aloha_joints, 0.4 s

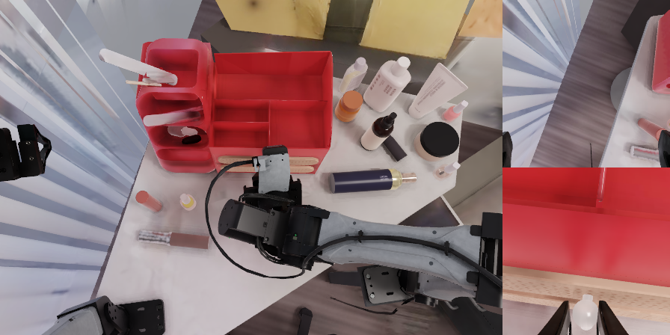R joints 68 93 56 -26 49 56, 248 -36 110, 81 -2 -59, -1 -100 2, 19. L joints 12 77 97 -83 6 12, 280 350 296, 46 -1 -89, -3 -100 0, 98. Camera 57 23 798, 28 -4 -96, -14 -99 0
[0.210, 1.353, 1.698, -1.446, 0.104, 0.210, 1.00, 1.188, 1.626, 0.973, -0.462, 0.859, 0.975, 0.20]

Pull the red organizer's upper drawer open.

[0.210, 1.353, 1.698, -1.446, 0.104, 0.210, 1.00, 1.187, 1.626, 0.973, -0.468, 0.862, 0.975, 0.08]
